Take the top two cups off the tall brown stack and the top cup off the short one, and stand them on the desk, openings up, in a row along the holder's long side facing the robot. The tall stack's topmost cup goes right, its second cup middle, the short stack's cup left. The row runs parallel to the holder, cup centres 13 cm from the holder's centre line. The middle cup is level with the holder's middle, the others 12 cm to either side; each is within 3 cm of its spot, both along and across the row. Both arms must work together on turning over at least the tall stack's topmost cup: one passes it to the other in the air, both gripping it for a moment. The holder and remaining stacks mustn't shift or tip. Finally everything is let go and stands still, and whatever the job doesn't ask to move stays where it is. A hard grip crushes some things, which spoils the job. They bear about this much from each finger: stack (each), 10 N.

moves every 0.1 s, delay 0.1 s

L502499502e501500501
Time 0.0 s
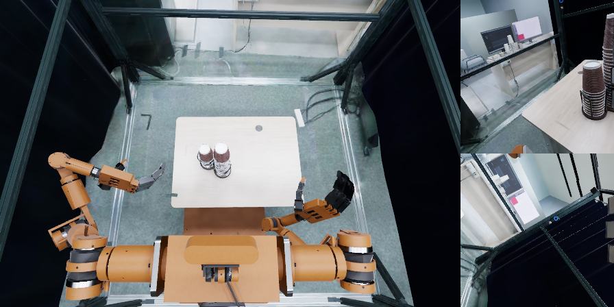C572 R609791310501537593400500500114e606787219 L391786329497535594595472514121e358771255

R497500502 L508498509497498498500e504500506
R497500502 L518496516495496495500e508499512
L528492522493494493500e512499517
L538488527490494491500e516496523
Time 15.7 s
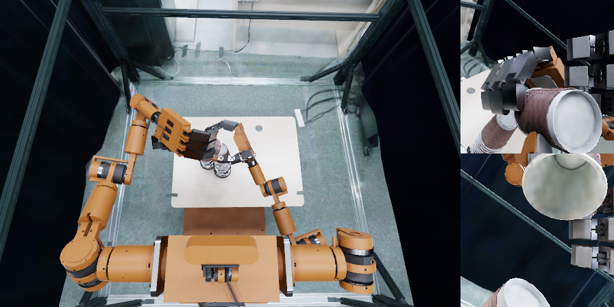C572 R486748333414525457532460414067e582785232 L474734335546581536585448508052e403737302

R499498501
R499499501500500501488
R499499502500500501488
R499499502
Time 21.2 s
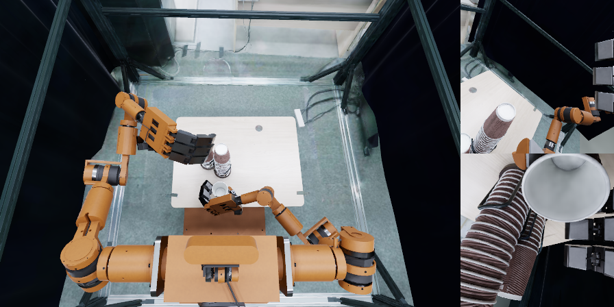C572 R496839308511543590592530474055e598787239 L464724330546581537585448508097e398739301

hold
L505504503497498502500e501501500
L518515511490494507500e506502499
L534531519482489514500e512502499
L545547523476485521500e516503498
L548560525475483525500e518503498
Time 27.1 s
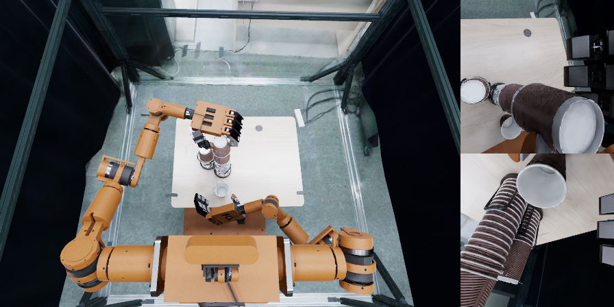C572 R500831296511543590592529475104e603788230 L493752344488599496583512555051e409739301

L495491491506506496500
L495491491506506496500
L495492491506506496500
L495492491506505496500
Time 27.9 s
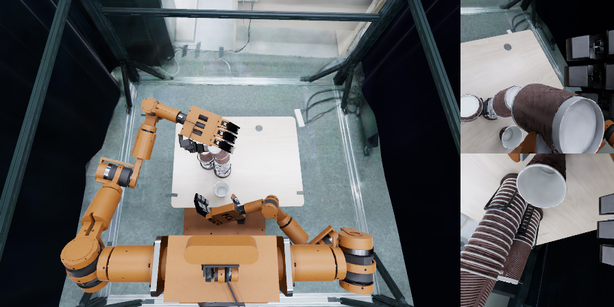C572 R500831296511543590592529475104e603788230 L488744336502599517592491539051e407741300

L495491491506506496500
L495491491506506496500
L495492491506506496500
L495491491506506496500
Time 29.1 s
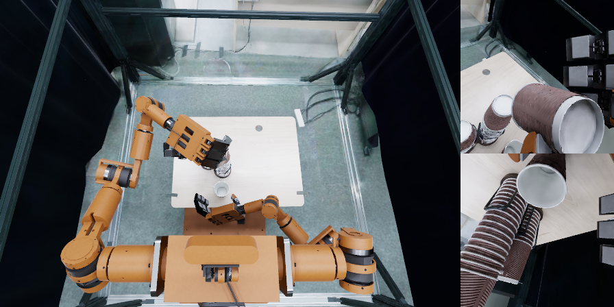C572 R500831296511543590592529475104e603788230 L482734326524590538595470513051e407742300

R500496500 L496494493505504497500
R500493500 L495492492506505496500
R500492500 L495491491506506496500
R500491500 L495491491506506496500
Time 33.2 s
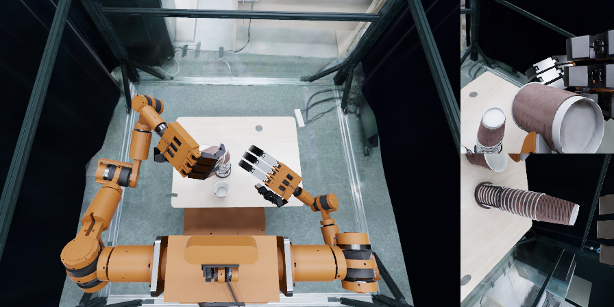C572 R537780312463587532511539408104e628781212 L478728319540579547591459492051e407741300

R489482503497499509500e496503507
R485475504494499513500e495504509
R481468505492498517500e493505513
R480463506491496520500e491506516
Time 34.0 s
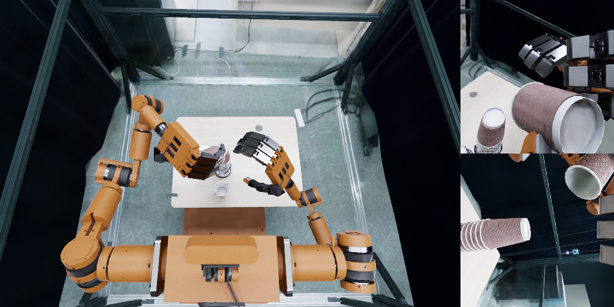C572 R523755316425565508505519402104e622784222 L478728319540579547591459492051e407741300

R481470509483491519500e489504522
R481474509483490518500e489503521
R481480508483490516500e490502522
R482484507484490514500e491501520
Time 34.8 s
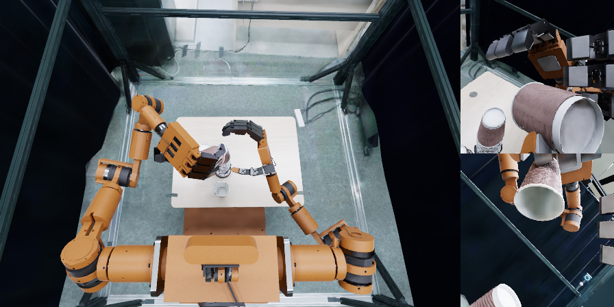C572 R508739322409521465531481407104e614786238 L478728319540579547591459492051e407741300

R494498502495496503500e498500506
R498499501e499500503
hold
hold
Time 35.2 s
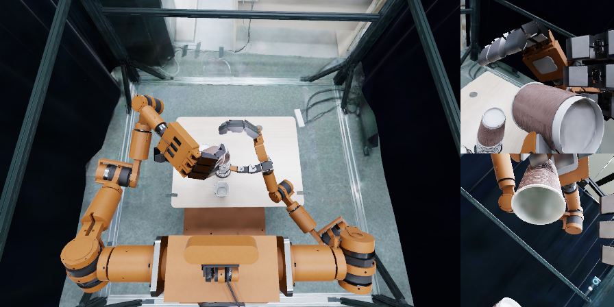C572 R505738322410515460536477410104e613786241 L478728319540579547591459492051e407741300

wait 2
R495503498
R490504495
R488504494
R488505494500500501500
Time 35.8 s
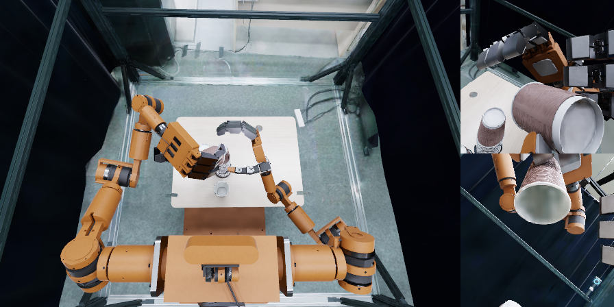C572 R503739321410515460536477410104e612786240 L478728319540579547591459492051e407741300

R488505494
R489504495
R493502497
R493502498500500500494
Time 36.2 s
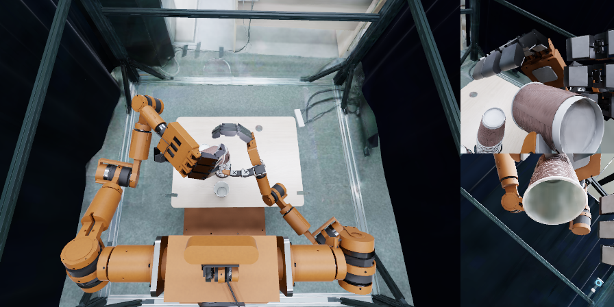C572 R498741319410515460537477410104e607787239 L478728319540579547591459492051e407741300

R492502497500500501494
R492502497
R492502498
R492501499
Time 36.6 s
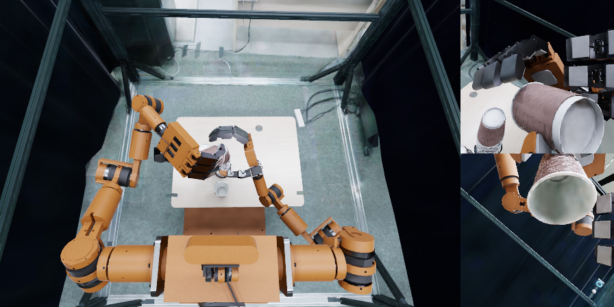C572 R495742318410514460537477410098e605787239 L478728319540579547591459492051e407741300

R493501498
R494501498
R495501499501500500495
R495501499500500500495
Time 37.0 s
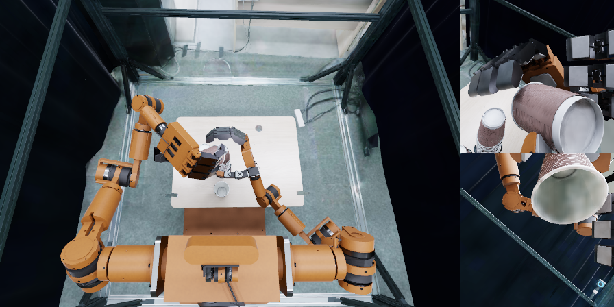C572 R492743317410514460537477410095e602787239 L478728319540579547591459492051e407741300

R495501499
R496501499
R497501499
R497501499
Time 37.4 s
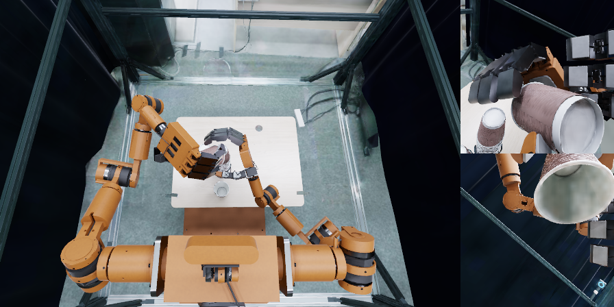C572 R490743317410514460537477410092e601787239 L478728319540579547591459492051e407741300

R497500499
R498499501501500500487
R498498503500500500487
R498497503500500500490
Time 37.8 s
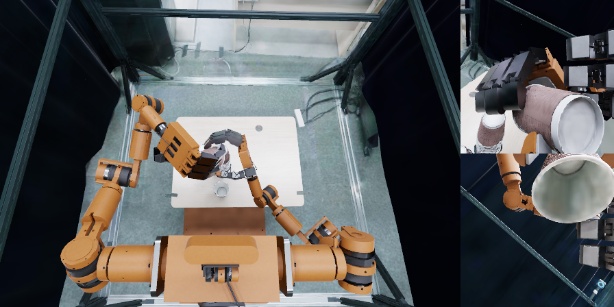C572 R489743317409514460536477410077e600787239 L478728319540579547591459492051e407741300

R499497503500500500487
R499496503500499500490
R499497503500500500488
R500498502
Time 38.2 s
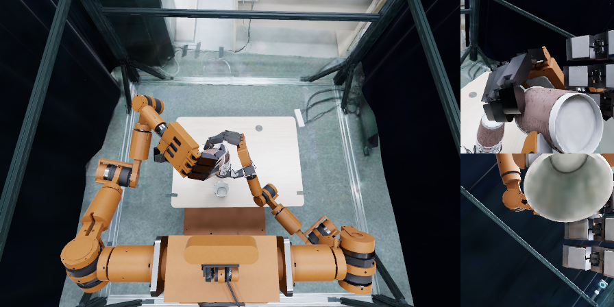C572 R488743318410515459537477410056e599787240 L478728319540579547591459491051e408741300

hold
hold
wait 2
L500500500500500500522
L499500501500500500522
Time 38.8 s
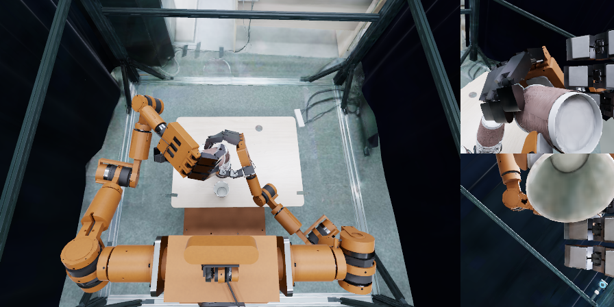C572 R488742318410515459537477410055e599787241 L478728319540579547591459491059e408740300

L497500503500500500523
L496500505500500500518
L494496501500500500509
L493493496
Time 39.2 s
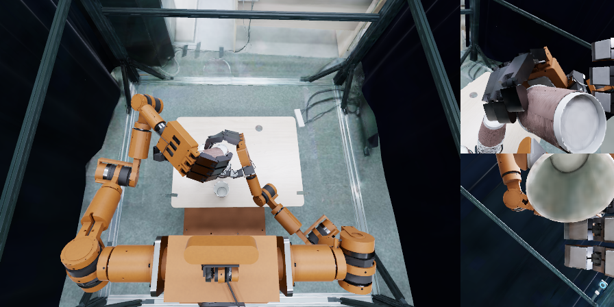C572 R488742318410515459537477410055e599787241 L478728320540579546591459492093e407740301

L493492495
L494492495500500500505
L494492495
L494491495
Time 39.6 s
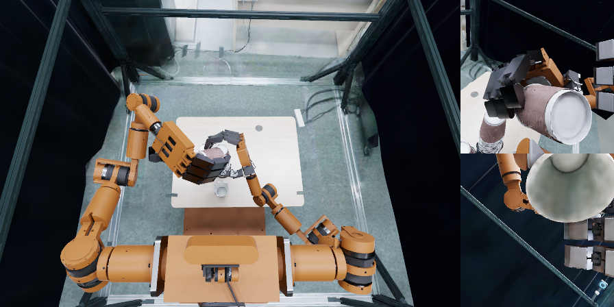C572 R488742318410515459537477410055e599787241 L475724318540579547591459491098e406740301

L493492495
L493492495
L494492495
L494491494
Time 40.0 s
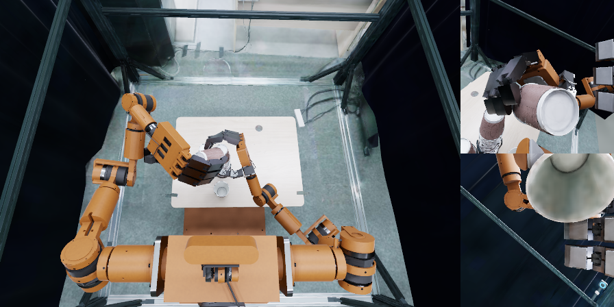C572 R488742318410515459537477410055e599787241 L472721316540579547591459491097e405740301

L493491494
L493492495
L496495498
Le504500500
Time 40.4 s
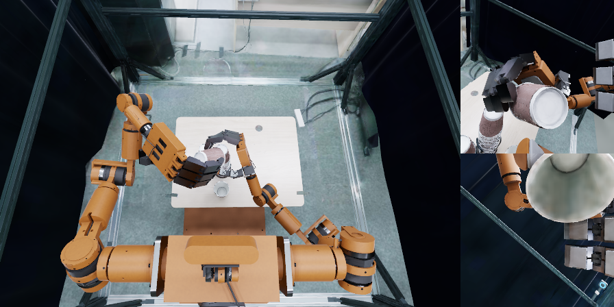C572 R488742318410515459537477410055e599787241 L469718313540579547591459491097e404739301

Le505501499
hold
hold
hold
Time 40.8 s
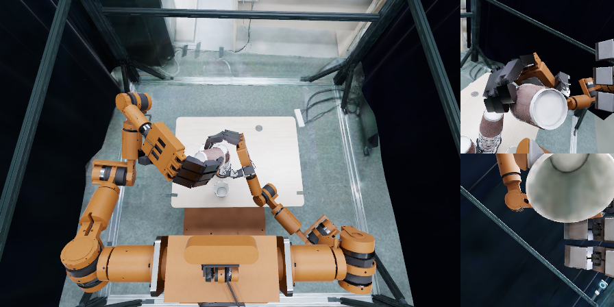C572 R488742318410515459537477410055e599787241 L469717313540579547591459492097e404739301

R497503500500500499500e500500501
R488509499500500495500e498500503
R478518499500500490500e496499504
R468529498501500485500e493499504
R460539496502500480500e490499506
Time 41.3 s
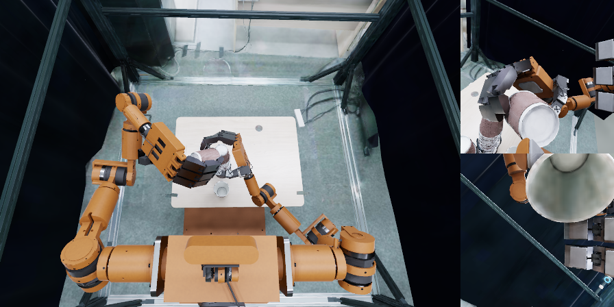C572 R482748319411524460533474409055e598787242 L469717313540579547591459491097e404739301

R456547493503500476500e489498507
R455556491505500473500e487498508
R457563489507499470500e486497508
R461568488508498467500e485497509
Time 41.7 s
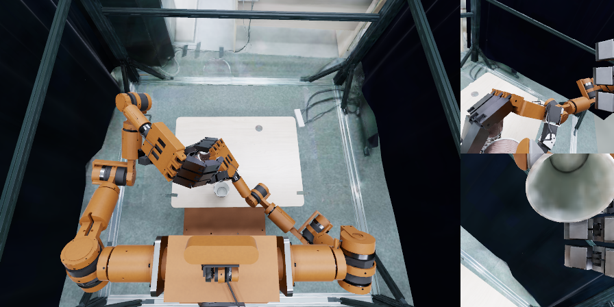C572 R463770316427558464522469407055e592786245 L469717313540579547591459491097e405739301

R467572488511498465500e483496510
R476572488513497464500e483495509
R485571489515496463500e483495510
R495567493517495463500e483494510
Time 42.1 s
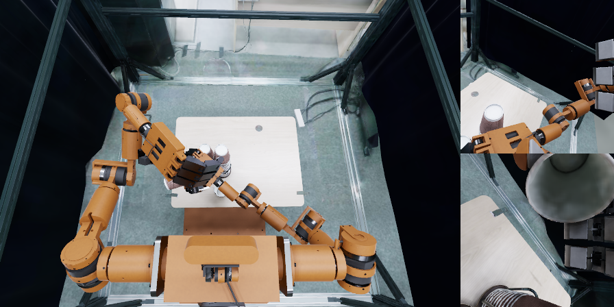C572 R451801311470592476510478403055e585784249 L469717313540579547591459491097e405739301

R503562496519494463500e483494509
R510554501520493464500e483493509
R516545505520492466500e485493510
R521536509520492468500e486493508
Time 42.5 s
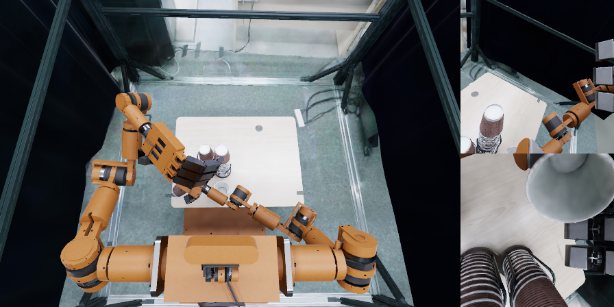C572 R453825309518598500512498401055e579782252 L469717313540579547591459491097e405739301

R522527511518493470500e486494506
R520518512517493473500e486493506
R519512514516493476500e489494505
R518507513513494479500e491495504
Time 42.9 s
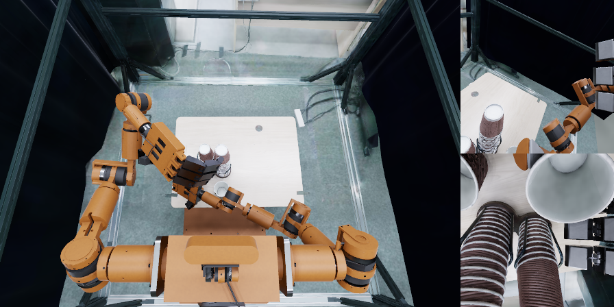C572 R463838315560573534530519406055e573779255 L469717313540579547591459491097e405739301

R513502510511496484500e492496504
R509501508508497489500e495497503
R505499506505497493500e497498501
R502500501e499499500
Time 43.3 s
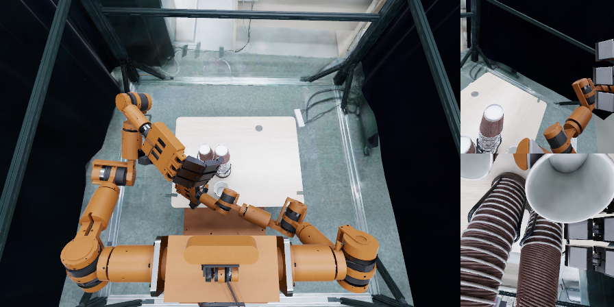C572 R468839319571552548541526412055e570778256 L469717313540579547591459491097e405739301

hold
hold
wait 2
L503502501499498500500e500504498
L509508507494493500500e501512494
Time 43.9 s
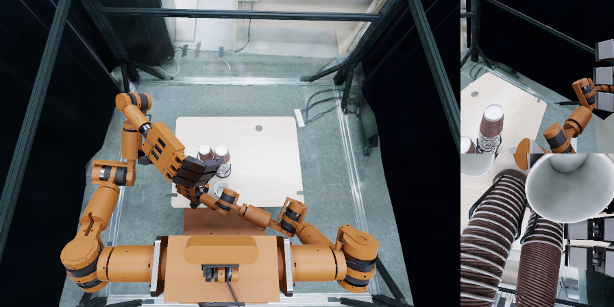C572 R469839320571551549542525413055e570777256 L469717314540579547591459492097e405740301

L517516516488486500500e502521489
L523526525483480501500e503530482
L526536533480475501500e505536476
L524547541477471501500e505541470
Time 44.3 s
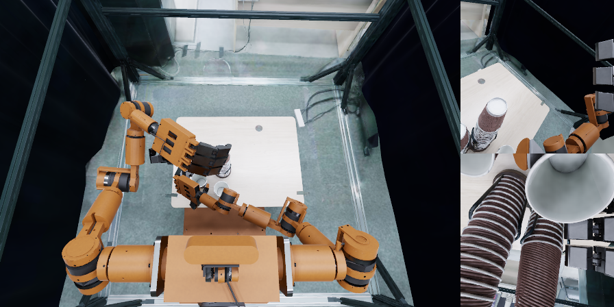C572 R469839320571551549542525413055e570777256 L477726322529587539590461521097e406750295

L519559546475468503500e505542464
L511571548475466504500e506541459
L501581547476465505500e506539455
L491586541478466507500e505534455
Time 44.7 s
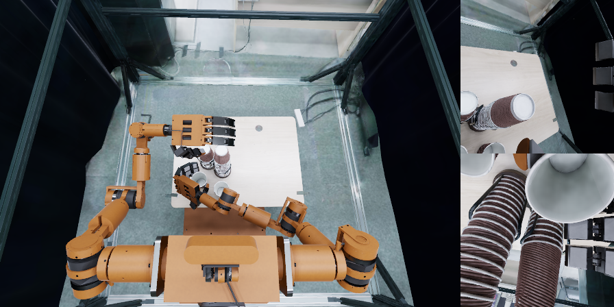C572 R469839320571551549542525413055e570777256 L484747339514597518572477566097e408765282

L482588533480468508500e505529455
L476583523483472508500e505523458
L474572513487477508500e504518464
L478553507491483507500e503512473
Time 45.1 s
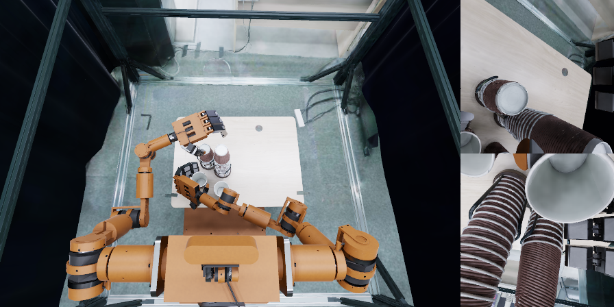C572 R469839320571551549542525413055e570777256 L475787354499600490529510595097e410778263

L486532502494490504500e501507484
L495512500498497502500e500502494
L499502500
hold
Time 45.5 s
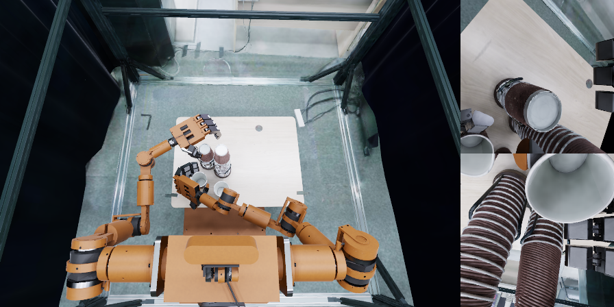C572 R469839320571551549542525413055e570777256 L471799355496598483517518597097e411781256

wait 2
R501504502499500501500 L500506499
R502508504498501501500 L499512498
R502510504498500501500e499501495 L499513498
R502510503498500501500e499502493 L499513499
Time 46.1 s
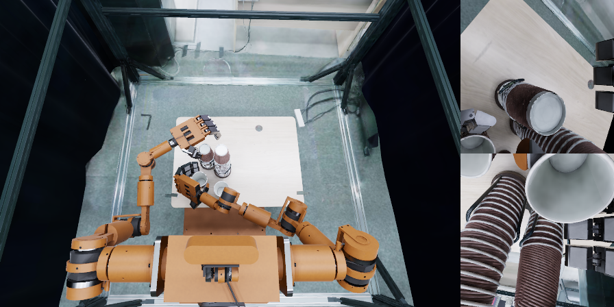C572 R469840320571552548541525412055e570777257 L470801355495598483517517597097e411781255

R501512500 L500513499500500499495
R500511500 L500513499500500499495
R500509499 L500513499
R499506500e497502491 L500513500
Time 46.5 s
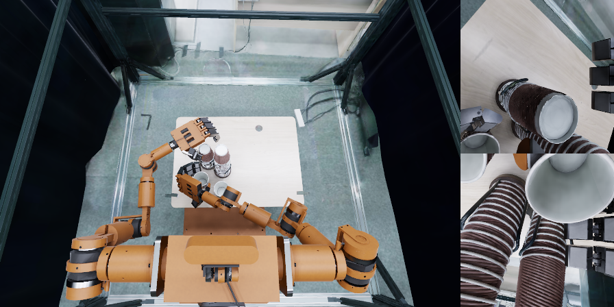C572 R470846322571553546540523412055e569778255 L470807355496599483517517597092e412781254

R500503500500500501520e498502489 L499513500500500500496
R501502497499500501520 L499513500
R502499497500500500525 L500513499
R504498498500500500519 L500513499
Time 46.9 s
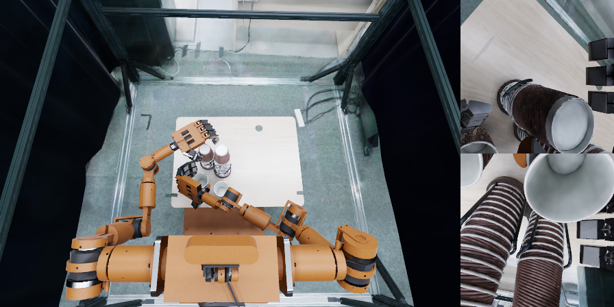C572 R470847320570554547541524412082e569778252 L470813355496599484517517597086e412781254

R500495496500499500505 L502507501500500500488
R495491494500498500500e499502493 L504502503500500500488
R494489493500497500500e498501492 L504500503500500500493
R494490492 L504499502500500500490
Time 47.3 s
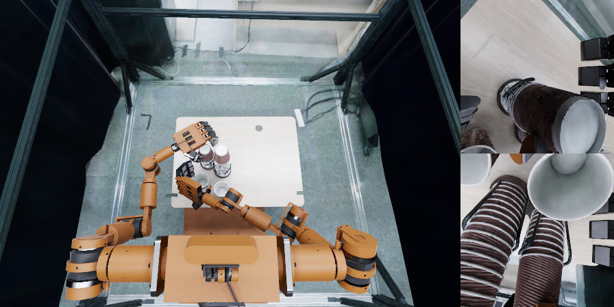C572 R470844319569553549544524413094e570779251 L470816355496599483517517597068e413781254

R493490493499498500500 L502500501500500500491
R494490494500497500500 L500500501500500500490
R494489494500497500500 L500497500
R494489494 L500494500
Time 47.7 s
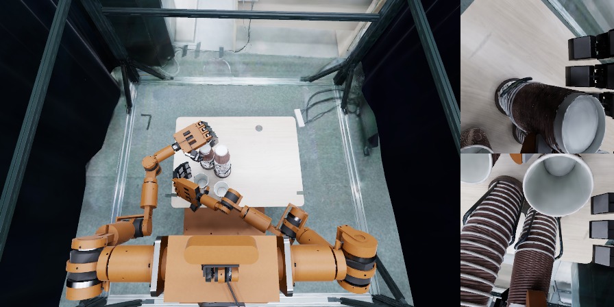C572 R467839316567554551546524414094e569779250 L471815356496598483517517597053e413781254

R494490494500498500500e497500493 L500493500
R494490494500497500500 L500493500
R493490493499497501500 L500490500
R494489494 L500488500
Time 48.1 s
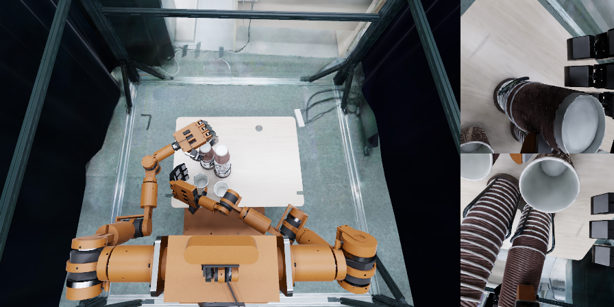C572 R465836314566553554549524416094e569779249 L472812356497599483517517597052e413781254

R495489494499498500511e497501493 L500487501
R496489493499498501511 L499487501
R499490491497499503512 L499486500
R503490492496500504509 L500486500
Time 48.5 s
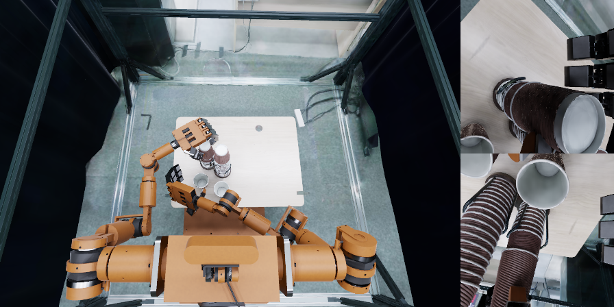C572 R462831311563554555552524418105e568779247 L472807356497598483517517597052e413781255

R504492494496501504500 L500487500
R504495496497501503500 L500487500
R504496496497501503500 L500486501
R504496496497501503500 L500486501
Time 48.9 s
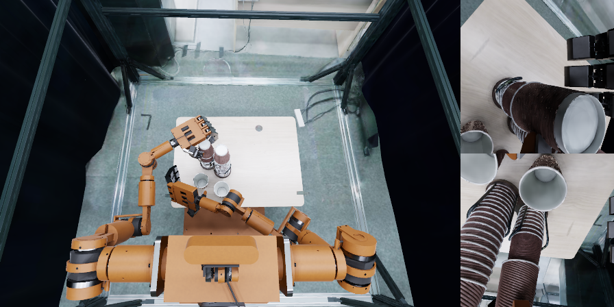C572 R463827308560561551550522416114e572781246 L472800356497598483517517597052e412781256

R504496496497501503500 L499486500
R504496496496501503500 L499487500
R504496496496501503500 L500487500
R504496496497502503500 L500487500
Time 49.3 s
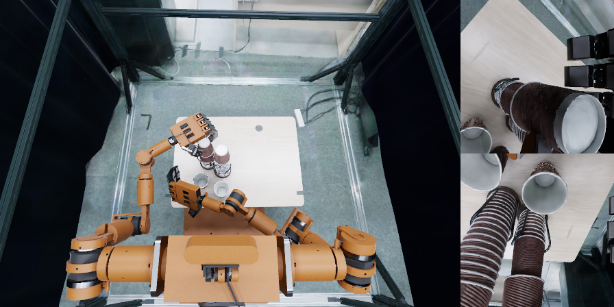C572 R465825306558566547547520414114e574782245 L471794356497598483516517597052e411780257

R505496496497502503500 L500486500
R505496496497501503500 L499486500
R504496496497501503500 L498486500501500499500
R504496496497501503500 L498486499501501498500
